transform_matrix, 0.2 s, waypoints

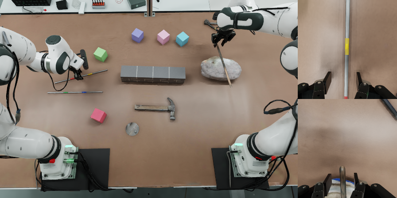R 612 -420 115, -9 -1 -100, 13 -99 0, 47. L 465 468 13, -1 0 -100, -96 -26 1, 51. Camera -87 20 1037, 35 0 -94, -1 -100 -1
right matrix: 0.987 0.130 -0.092 0.612 0.129 -0.991 -0.013 -0.420 -0.093 0.001 -0.996 0.115; gripper: 0.047
left matrix: 0.265 -0.964 -0.008 0.465 -0.964 -0.265 0.002 0.468 -0.004 0.007 -1.000 0.013; gripper: 0.051

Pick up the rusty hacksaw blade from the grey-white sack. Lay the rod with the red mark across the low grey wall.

right matrix: 0.987 0.130 -0.093 0.610 0.130 -0.991 -0.013 -0.420 -0.093 0.001 -0.996 0.101; gripper: 0.028
left matrix: 0.265 -0.964 -0.005 0.465 -0.964 -0.265 0.002 0.468 -0.004 0.005 -1.000 0.013; gripper: 0.020
